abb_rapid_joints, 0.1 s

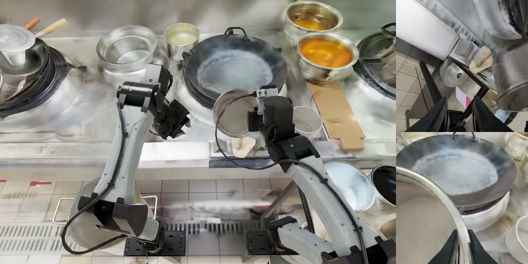R joints 17 62 60 -24 15 1, 352 -144 300, 91 1 -42, 6 -99 10, 10. L joints -11 86 103 -86 20 -53, 283 94 295, 25 -41 -88, 56 -68 48, 25. Camera -111 40 859, 56 2 -83, -1 -100 -3
T_ROB_R: MoveAbsJ [17.3,62.1,59.9,-23.9,14.8,1.2], vmax, fine, tool0;
T_ROB_R: g_MoveTo 10.2;
T_ROB_L: MoveAbsJ [-11.0,86.2,103.1,-86.5,20.3,-53.4], vmax, fine, tool0;
T_ROB_L: g_MoveTo 25.4;

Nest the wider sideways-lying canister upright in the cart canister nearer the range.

T_ROB_R: MoveAbsJ [12.9,61.5,61.8,-25.7,11.6,5.1], vmax, fine, tool0;
T_ROB_R: g_MoveTo 0.0;
T_ROB_L: MoveAbsJ [-6.3,86.1,102.8,-86.8,16.5,-44.9], vmax, fine, tool0;
T_ROB_L: g_MoveTo 25.6;
